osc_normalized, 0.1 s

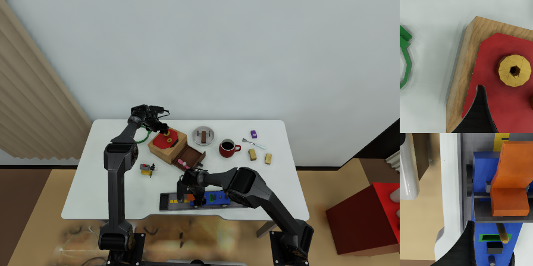R 223 21 71, 3 -20 -98, 100 5 2, 74. L 535 230 151, 22 -24 -94, -33 -93 16, 55. Camera -110 18 1065, 57 1 -82, 0 -100 -1

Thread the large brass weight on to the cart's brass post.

[0.000, 0.000, 0.000, 0.000, 0.000, 0.000, -0.50, 0.000, 0.000, 0.000, 0.000, 0.000, 0.000, -0.12]
